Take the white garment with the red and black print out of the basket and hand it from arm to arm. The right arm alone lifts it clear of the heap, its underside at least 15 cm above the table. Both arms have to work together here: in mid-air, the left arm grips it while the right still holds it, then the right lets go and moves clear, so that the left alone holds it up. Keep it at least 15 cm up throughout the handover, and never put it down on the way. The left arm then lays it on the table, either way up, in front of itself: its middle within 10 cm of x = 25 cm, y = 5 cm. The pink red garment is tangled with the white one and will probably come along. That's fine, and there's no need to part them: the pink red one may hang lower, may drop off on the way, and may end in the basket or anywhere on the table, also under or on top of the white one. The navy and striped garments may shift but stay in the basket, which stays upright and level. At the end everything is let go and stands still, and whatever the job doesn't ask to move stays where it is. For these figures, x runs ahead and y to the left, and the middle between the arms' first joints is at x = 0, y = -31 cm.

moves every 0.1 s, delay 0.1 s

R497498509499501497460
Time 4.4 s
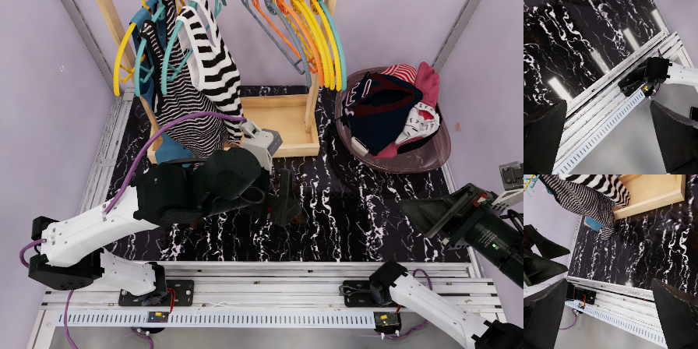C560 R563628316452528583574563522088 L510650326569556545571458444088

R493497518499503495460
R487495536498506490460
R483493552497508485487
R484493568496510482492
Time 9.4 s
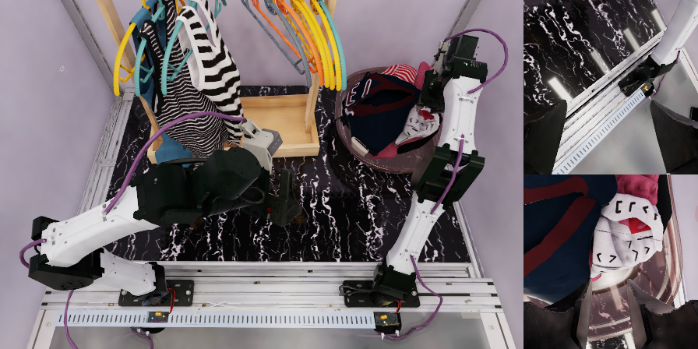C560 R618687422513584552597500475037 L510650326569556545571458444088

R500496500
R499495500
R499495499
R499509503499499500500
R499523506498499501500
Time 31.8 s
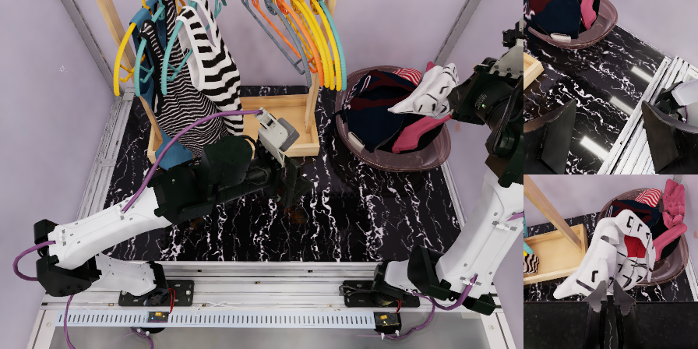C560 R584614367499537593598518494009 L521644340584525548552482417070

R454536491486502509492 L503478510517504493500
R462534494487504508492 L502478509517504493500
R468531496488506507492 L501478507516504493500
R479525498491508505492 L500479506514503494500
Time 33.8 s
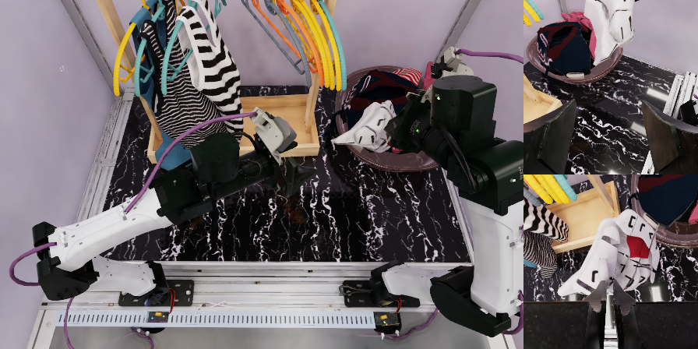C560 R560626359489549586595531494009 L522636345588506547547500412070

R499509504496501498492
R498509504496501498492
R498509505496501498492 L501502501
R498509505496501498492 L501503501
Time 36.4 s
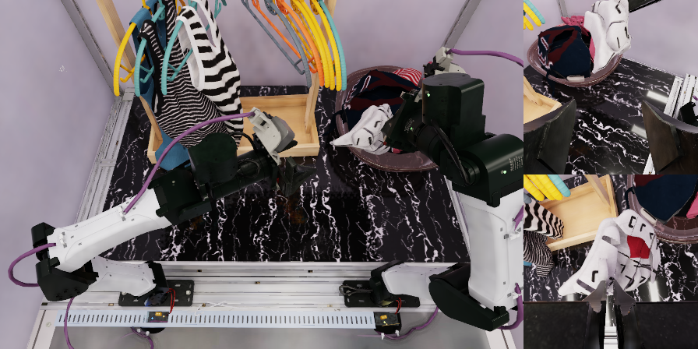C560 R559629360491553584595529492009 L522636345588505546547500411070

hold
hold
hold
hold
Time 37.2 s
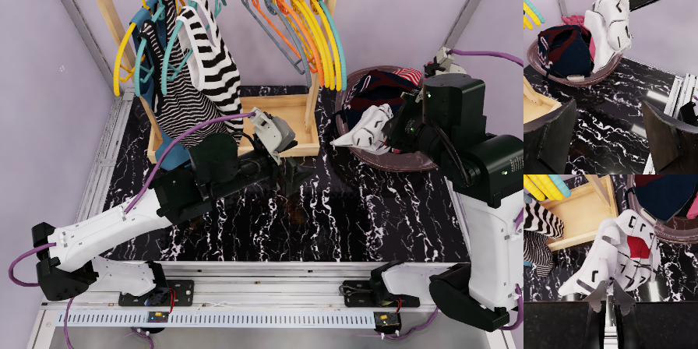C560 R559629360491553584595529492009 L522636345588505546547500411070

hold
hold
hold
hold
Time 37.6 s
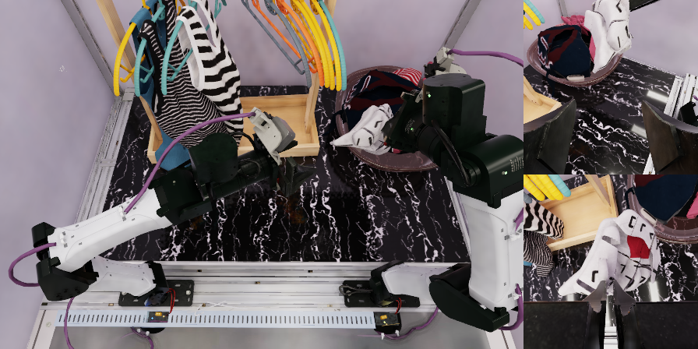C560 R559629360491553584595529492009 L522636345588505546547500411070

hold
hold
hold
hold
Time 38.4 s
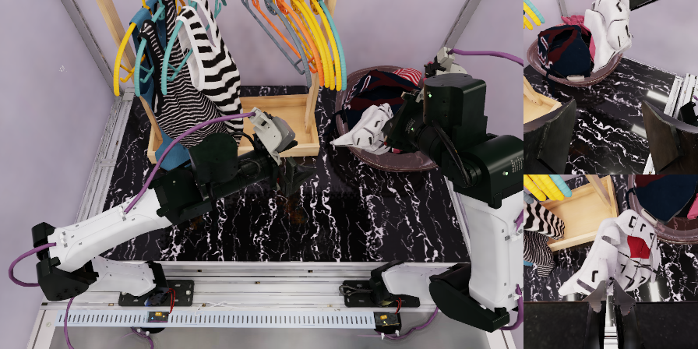C560 R559628360491552585595530492009 L522636345588505546547500411070

hold
hold
hold
hold
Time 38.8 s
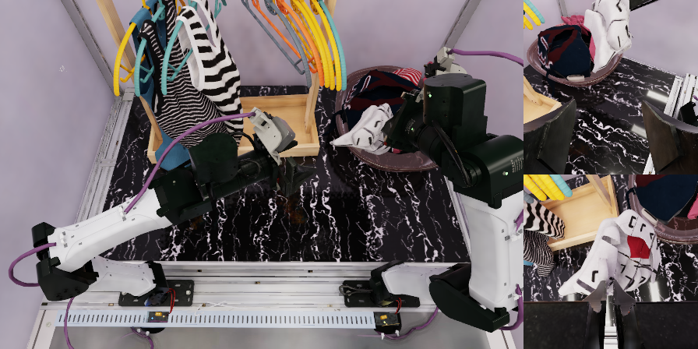C560 R559628360491553585595530492009 L522636345588505546547500411070

hold
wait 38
L510505510500502500500
L520511520500504500500
L524513524500505500500
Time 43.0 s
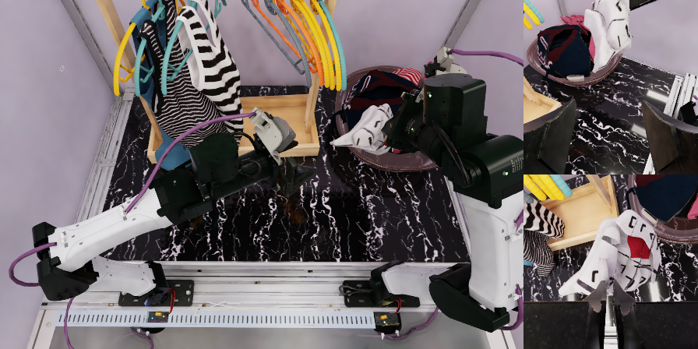C560 R559628360491553585595530492009 L523637346589506546546500411070

L530509527500505499500
L531497521502506496500
L531485518503506494500
L521475512505505492500
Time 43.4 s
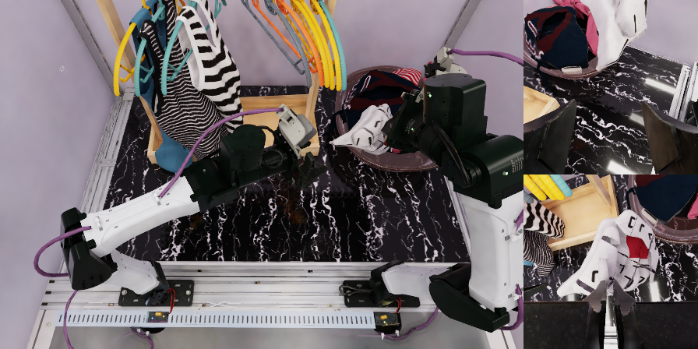C560 R559628360491553585595530492009 L532649354589514543544499410070

L518470510505503492500
L515469508505502492500
L517469509505502492500
L516475508504502493500
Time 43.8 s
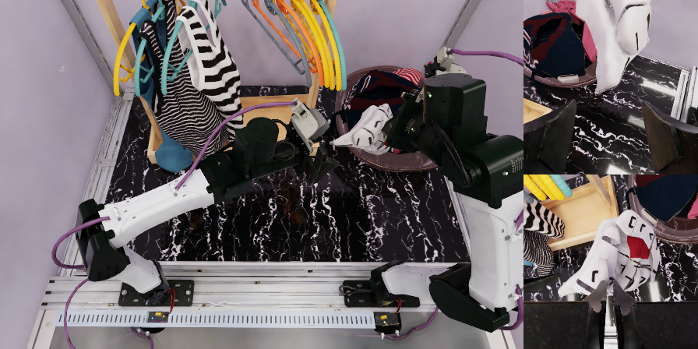C560 R559628360491553585595530492009 L538648357590512541541499409070

L513479507503501494500
L511479506503501494500
L510476505504501494500
L510475505504501494500
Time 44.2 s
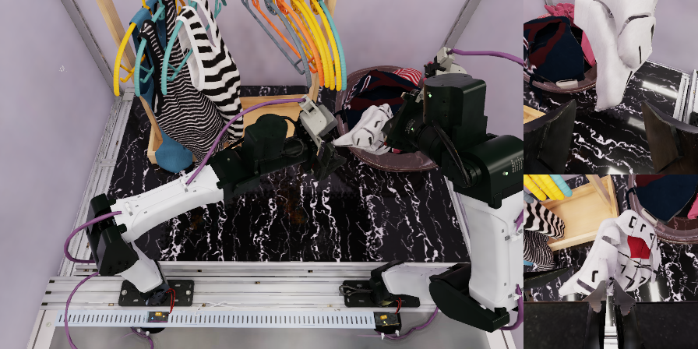C560 R559628360491553585595530492009 L541649359591512540541499409070

L510475505504501494500
L509476504504501494500
L506478502503501494500
L504478501503501495500
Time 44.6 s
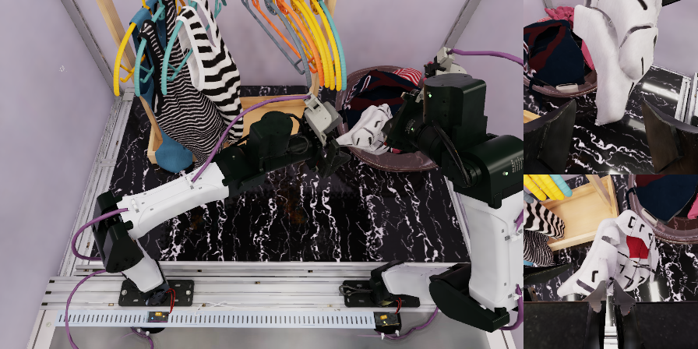C560 R559628360491553585595530492009 L544648360591512540541499409070

L502477500503501494500
L502477500503501494500
L502478500503501495500
L502479500503501495500
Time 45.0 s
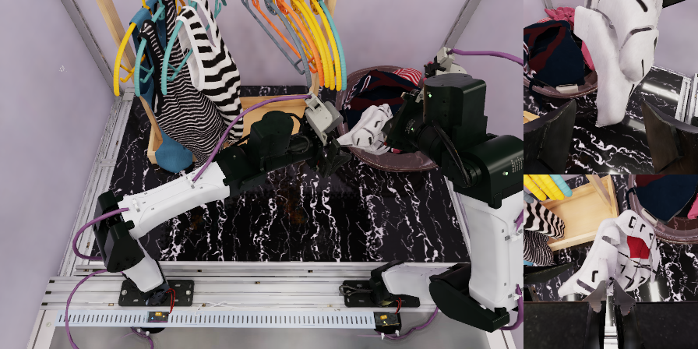C560 R559628360491553585595530492009 L544648360591512541541499409070

L502479500503501495500
L502479500503501495500
L502479500503501495500
L502479500503501495500
L502481500503501495500
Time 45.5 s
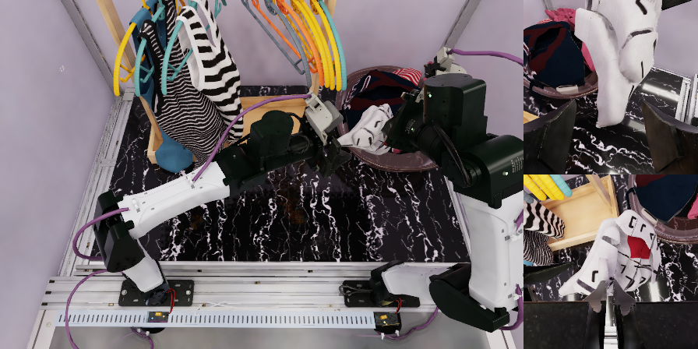C560 R559628360491553585595530492009 L544647360591511541541499409070

L501486500502501496500
L501494500
hold
hold
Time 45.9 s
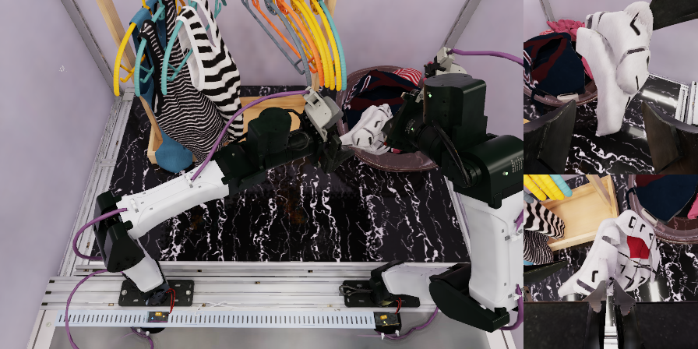C560 R559628360491553585595530492009 L545643360591507540540499408070

hold
hold
hold
hold
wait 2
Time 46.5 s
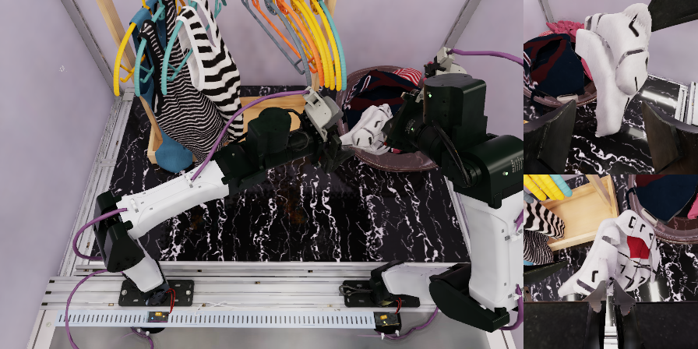C560 R559628360491553585595530492009 L545643360592506540540499408070

hold
hold
hold
hold
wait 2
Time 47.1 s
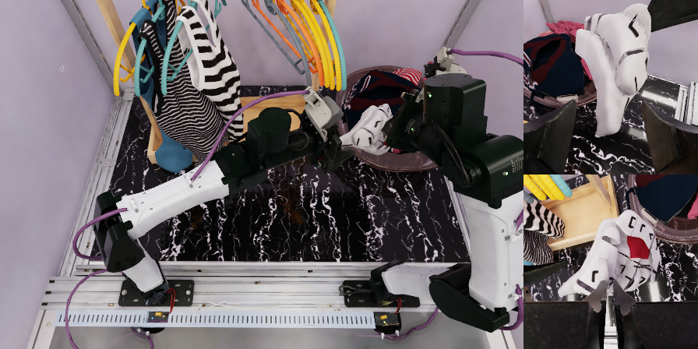C560 R559628360491553585595530492009 L545642360592506540540499408070

hold
hold
hold
hold
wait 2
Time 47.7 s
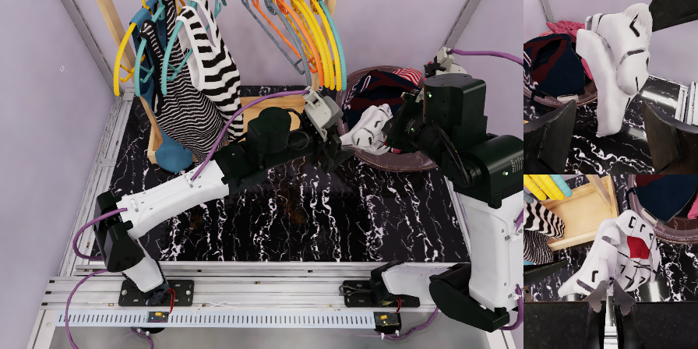C560 R559628360491553585595530492009 L545643360592506540540499408070

hold
hold
hold
hold
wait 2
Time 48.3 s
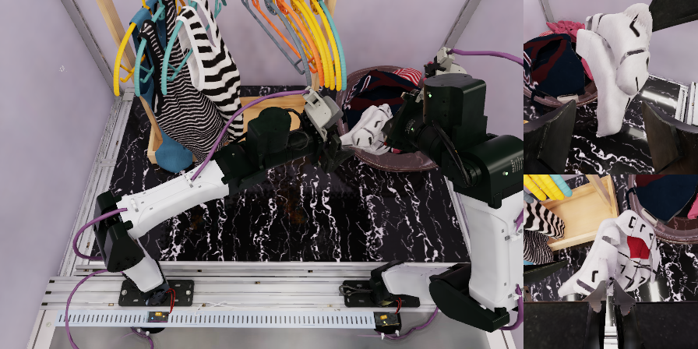C560 R559628360491553585595530492009 L545643360592506540540499408070

hold
hold
hold
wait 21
L500500500500500500460
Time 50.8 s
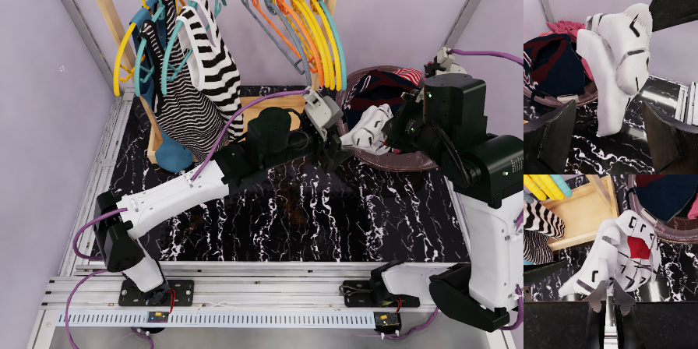C560 R559628360491553585595530492009 L545643360592506540540499408070

L500500500500500500460
L500500500500500500460
R501501497 L497501505500497501464
R501501497 L497500504500497500466
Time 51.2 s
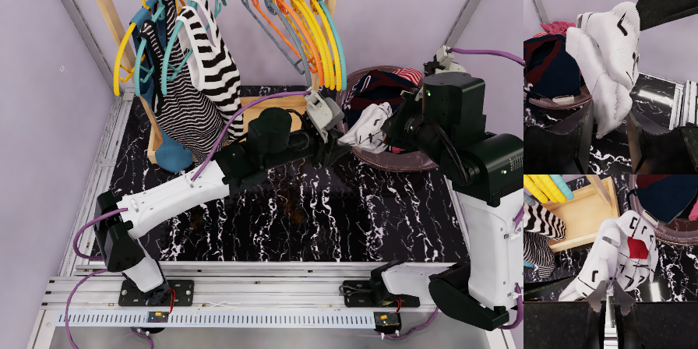C560 R559628361491552585595530492009 L546643359593506537537499407033

R501501497 L497499505500497500468
R501501497 L497499505500497500469
R502501497 L497499505500497500470
R502501497 L497499505501497500490
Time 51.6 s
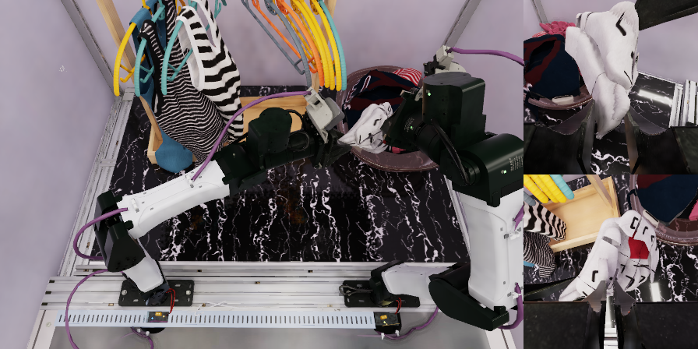C560 R559628361490552585595530492009 L546643359593506536537499407031

R502501497 L497499505501497500490
R502501497 L497499505500497500490
R502501497 L497499505500497500490
R502501497 L497499505500497500490
R502501497 L497499505500497500490
R502501497 L497499505501497500490
R502501497 L497499505501497500490
R502501497 L497499505500497500490
R502501497 L497499505500497500490
R502501497 L497499505500497500490
R502501497 L497499505501497500490
R502501497 L497499505501497500490
R502501497 L497499505500497500490
R502501497500500499528 L497499505500497500490
R502501497500500499528 L497500504500497500490
R502501497499500499524 L497499504
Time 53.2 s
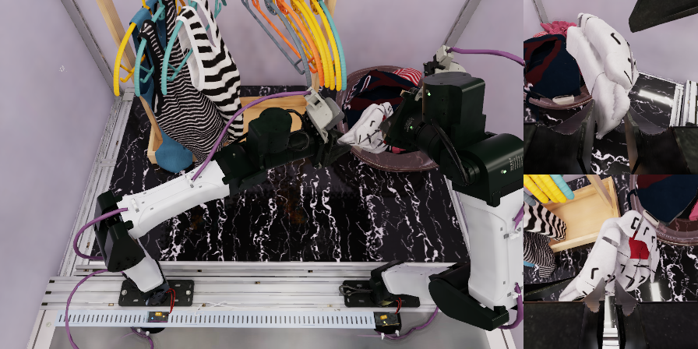C560 R559628361490552585595530492023 L545643360592506538538499408030

R502501498
L502499494
L503498492501504500490
L503498492501504500490
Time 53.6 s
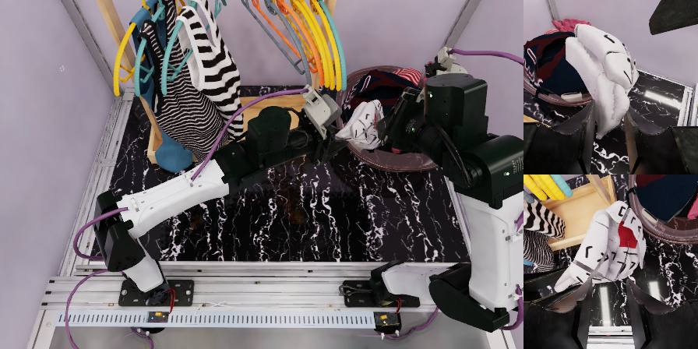C560 R559628360491553585595530492036 L544643362590507543543499410030

R506498501 L503498492501504500490
R513496500500501499500 L503498492501504500490
R524492499499501499500 L503498491501504499490
R530490498498501498500 L504497491501504499490
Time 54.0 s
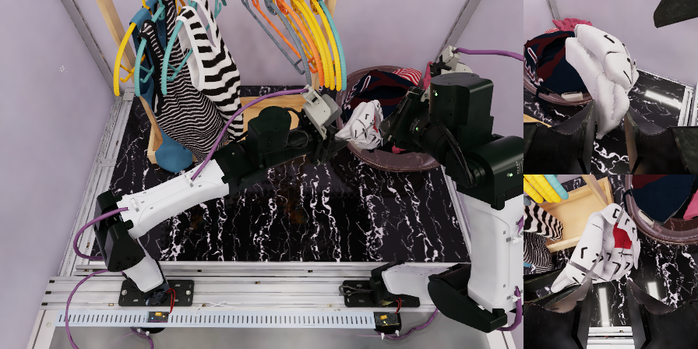C560 R562627359493552585595529490036 L544643362590507543543499410030

R536501497495502495500 L503497492501504499490
R537515496492502493500 L503497492501504499490
R538528495489502491500 L503497492501504499490
R540532495489503490500 L503497492501504499490
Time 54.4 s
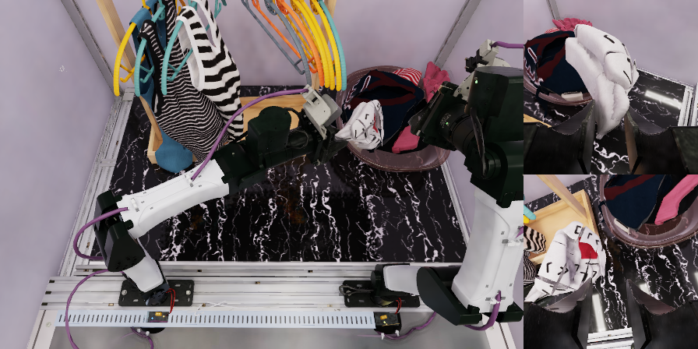C560 R577626359504554584595524480036 L544643362590507543543499410030

R535528496491503491500 L494501490499503502490
R531523497493502491500 L485505487498502505490
R524515501496501493500 L466513482495500510490
R521511503498500494500 L449517478493498514490
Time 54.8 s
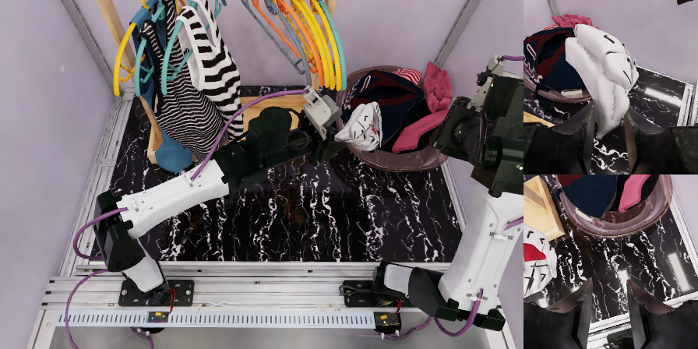C560 R590635356517563576594512469036 L543645362590510543543499410030

R515506506500499496500 L432523475491495518490
R511503507502499497500 L423530475489494521490
R504499508503498498500 L419541477488491523490
R501498508504498499500 L418552478486490524490
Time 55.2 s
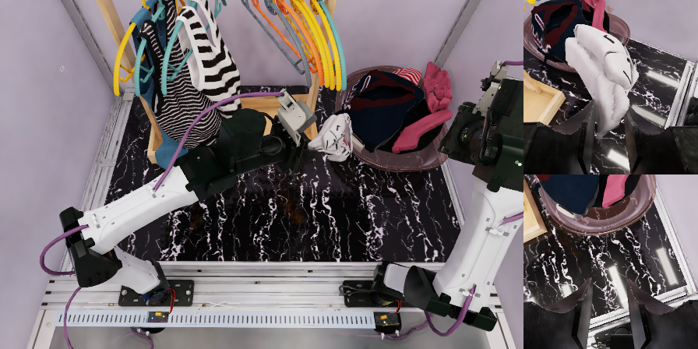C560 R595638355521565573594507467036 L525645355586523546548498412030

R500497507504498500500 L418558481486487523490
R500497507503498500500 L418558484486484520490
R499497507503499500500 L417555488487480516490
R499498507503499500500 L417551490488477512490
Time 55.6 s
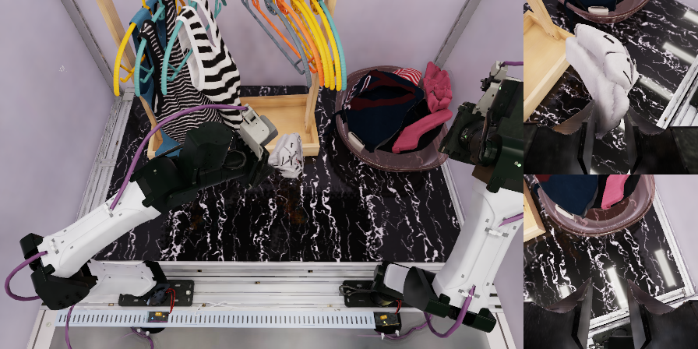C560 R595638355521565573594506467036 L501655351573541554559500419030

R499498507503499501500 L418548494490474508490
R500498507503499501500 L420547496491473506490
R500498507503499501500 L422546498492472505490
R499498507503499501500 L423546499492471504490
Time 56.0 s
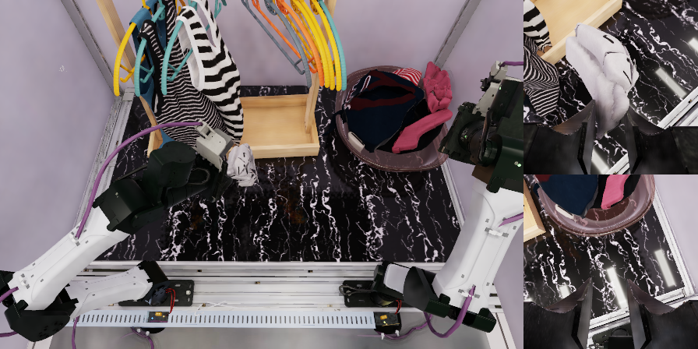C560 R595638355521565573594506468036 L475665350555549568578500437030

R499498507503499501500 L425546499492471503490
R499498507503499501500 L425546498492471503490
R499498507503499501500 L427546497492472502490
R499498507503499501500 L428544497492474502490
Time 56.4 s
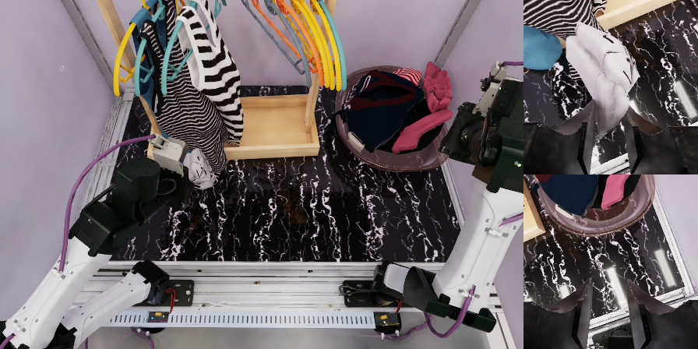C560 R595638355521565573594506468036 L450673351530550582594499466030

R499498507503499501500 L432549496491476502490
R499498506503499501500 L437551495491479502490
R499498505 L447559495492483501490
R499498503 L454563497493487500490
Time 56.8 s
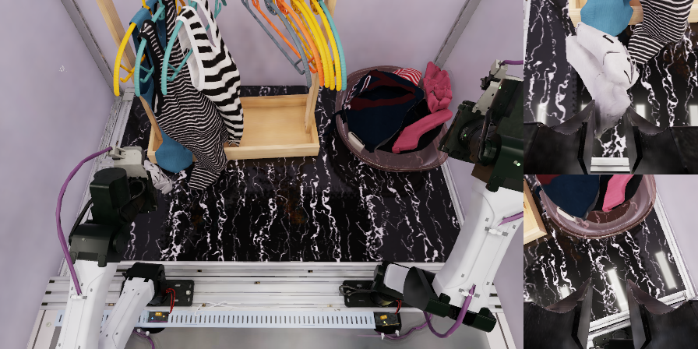C560 R595638357521564574595506468036 L424685351496554584600500504030

L470564501496493500490
L483561504499497500490
L497551507503502500490
L502542508504503500490
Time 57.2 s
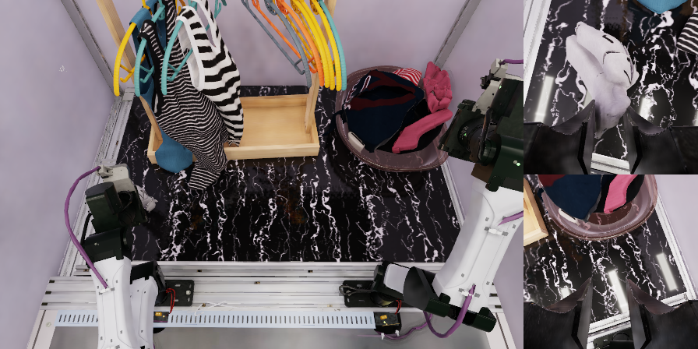C560 R595638357520563575595507469036 L411705348482561577598501522030

L501532509505502500490
L500526508504501500490
L501523505
L502521502
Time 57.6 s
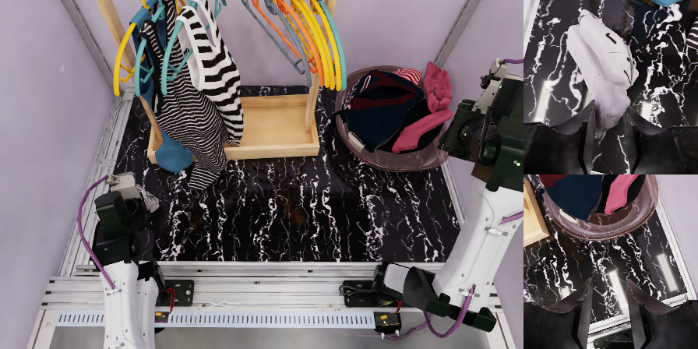C560 R595638357520563575595507469036 L410713350482558579598501521030

L502517501
L503515500
L503514499
L504514498498502498490
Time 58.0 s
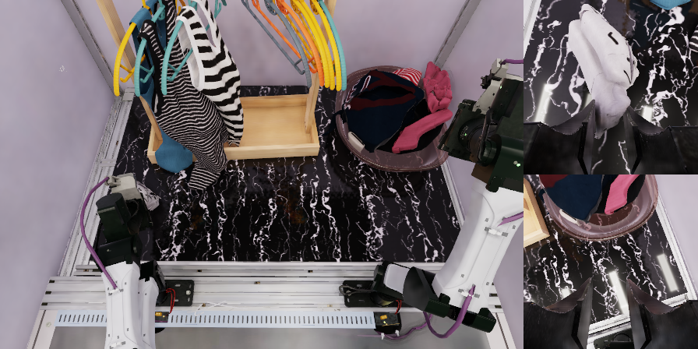C560 R595637357520563575595507469036 L410714351481557580598501522030

L504515497498502498490
L505515497498502498490
L505515497497502498490
L506515498497502498490
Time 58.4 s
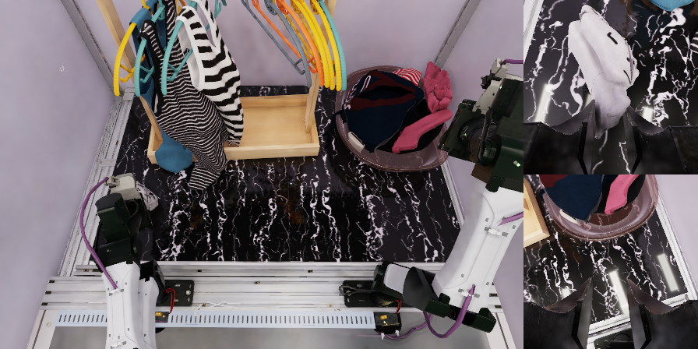C560 R595637357520563575595507469036 L410714351481556580597501523030

L506515498497502498490
L506515498497502498490
L506515498497502498490
L506515498497502498490
L506515498497502498490
L506515498497503498538
L506515498497503498538
L506515498498503498535
L506515497497503498500
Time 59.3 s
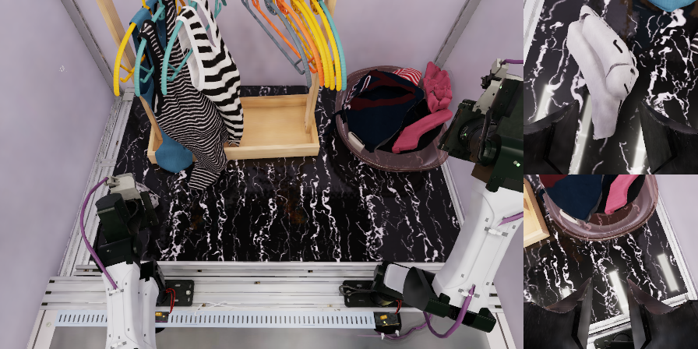C560 R595637357520563575595507469036 L409714351480556581597501523065

L506516497497503498500
L506516497497503498500
L507516497497503498500
L507504496497503498500
